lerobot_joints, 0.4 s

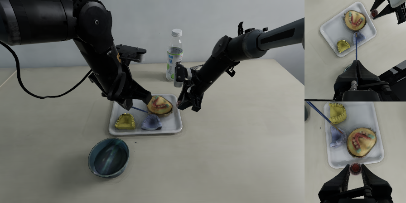R joints 12 118 -76 33 50 -92, 382 -125 62, 6 44 -90, 99 -12 0, 30. L joints -41 100 -79 -3 64 -8, 274 45 176, 16 -15 -98, -55 -84 4, 3. Camera -7 -18 464, 71 0 -71, -2 -100 -2
{"right_j1.pos": 12.3, "right_j2.pos": 118.3, "right_j3.pos": -75.7, "right_j4.pos": 33.2, "right_j5.pos": 49.6, "right_j6.pos": -91.7, "right_grip.pos": 31, "left_j1.pos": -40.6, "left_j2.pos": 99.7, "left_j3.pos": -79.2, "left_j4.pos": -3.2, "left_j5.pos": 63.5, "left_j6.pos": -8.0, "left_grip.pos": 3}

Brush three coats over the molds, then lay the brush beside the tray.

{"right_j1.pos": 12.3, "right_j2.pos": 118.3, "right_j3.pos": -75.7, "right_j4.pos": 33.2, "right_j5.pos": 49.6, "right_j6.pos": -91.7, "right_grip.pos": 20, "left_j1.pos": -42.2, "left_j2.pos": 97.6, "left_j3.pos": -75.8, "left_j4.pos": -2.3, "left_j5.pos": 61.3, "left_j6.pos": -9.4, "left_grip.pos": 0}
